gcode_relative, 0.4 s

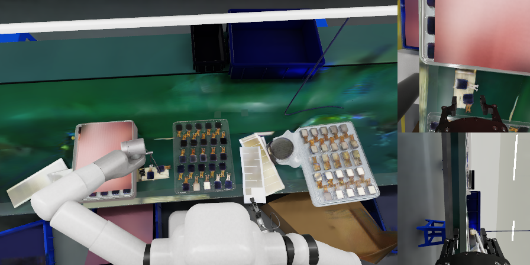R 194 -209 5, 97 24 1, -1 0 100, 42. L 362 294 122, -1 9 -100, 98 19 0, 46. Camera 48 57 1271, 38 -2 -93, -5 -100 0

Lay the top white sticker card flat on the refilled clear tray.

T1 G91 G1 X4.2 Y1.3 Z-0.1 A-0.1 B0.1 C0.0 S42.3
T2 G91 G1 X0.0 Y0.0 Z0.0 A0.0 B0.0 C0.0 S46.4
